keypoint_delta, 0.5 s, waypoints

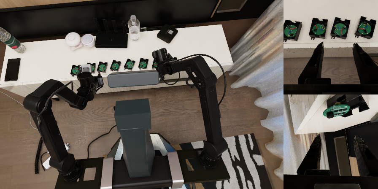R 183 844 461, 50 67 55, -61 -17 77, 50. L -270 811 372, -7 57 82, 100 0 9, 50. Camera 1073, -1 95 30, 100 1 0

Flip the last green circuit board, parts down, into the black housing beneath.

R494513508510490498506513485 L500500500496500500505500500
